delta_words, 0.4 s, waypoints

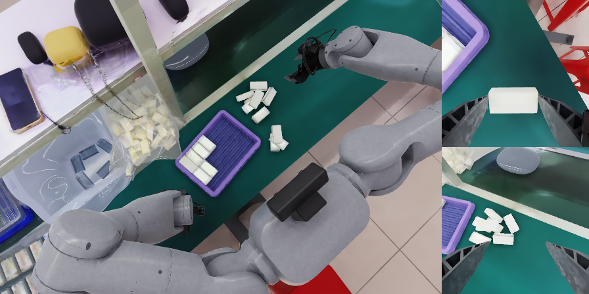R 252 898 504, -48 84 24, 46 1 89, 82. L -126 1007 5, 0 100 0, 9 0 -100, 68. Camera 1089, 0 97 23, 100 0 0

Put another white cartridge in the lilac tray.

L right 27 down 8 away 132 tipaway 11 ccw 23 tipleft 3 close 10
